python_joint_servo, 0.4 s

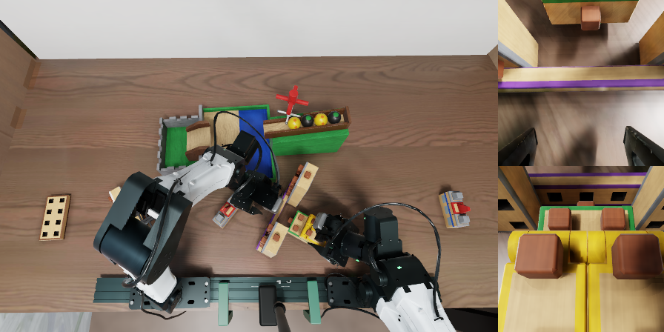R joints 9 36 7 -31 -34 -43, 144 -132 53, 34 62 -71, 88 -48 -1, 63. L joints -31 108 59 -38 34 89, 229 8 48, -24 -51 -83, -88 48 -4, 57. Camera 60 37 806, 34 2 -94, 0 -100 -2
right.servo_j([0.161, 0.623, 0.126, -0.537, -0.599, -0.750])
right.gripper.move(0.063)
left.servo_j([-0.544, 1.884, 1.025, -0.659, 0.589, 1.545])
left.gripper.move(0.057)

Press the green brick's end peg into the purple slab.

right.servo_j([0.159, 0.631, 0.099, -0.484, -0.594, -0.747])
right.gripper.move(0.049)
left.servo_j([-0.570, 1.938, 1.014, -0.622, 0.616, 1.517])
left.gripper.move(0.056)
